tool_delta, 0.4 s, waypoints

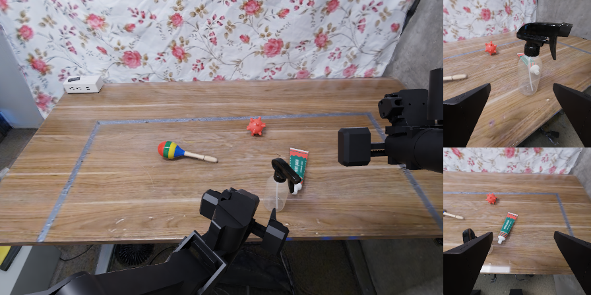R 281 350 343, -1 64 77, 100 -2 3, 85. L 65 516 310, 47 37 80, 86 1 -51, 86. Camera 637, -1 73 69, 100 2 0

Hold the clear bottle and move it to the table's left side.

L490521495499501500500
